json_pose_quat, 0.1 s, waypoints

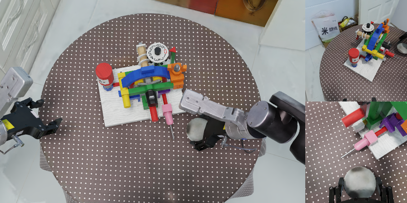R 402 -109 46, 15 47 -87, 95 -30 0, 66. L 380 243 188, 51 -45 -73, -66 -75 0, 53. Camera 123 -6 1075, 32 2 -95, 6 -100 0
{"right": {"position": [0.402, -0.109, 0.046], "rotation": [0.149, -0.779, -0.572, -0.207], "gripper": 0.066}, "left": {"position": [0.380, 0.243, 0.188], "rotation": [0.129, 0.871, -0.329, 0.341], "gripper": 0.053}}

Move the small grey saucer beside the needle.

{"right": {"position": [0.373, -0.095, 0.036], "rotation": [0.155, -0.768, -0.585, -0.207], "gripper": 0.026}, "left": {"position": [0.380, 0.244, 0.188], "rotation": [0.131, 0.870, -0.328, 0.343], "gripper": 0.054}}
